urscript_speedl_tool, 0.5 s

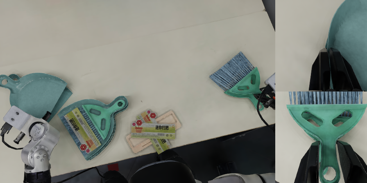R 384 881 242, -41 78 47, 77 1 64, 25. L -342 877 150, -61 70 38, 54 2 84, 3. Camera 937, 0 96 27, 100 0 0

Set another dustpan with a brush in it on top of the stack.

speedl(in_tool([0.001, 0.000, 0.000, 0.00, 0.00, 0.00]), a=5) # right
rq_move(232) # right
speedl(in_tool([0.001, 0.000, -0.001, 0.00, 0.00, 0.00]), a=5) # left
rq_move(255) # left
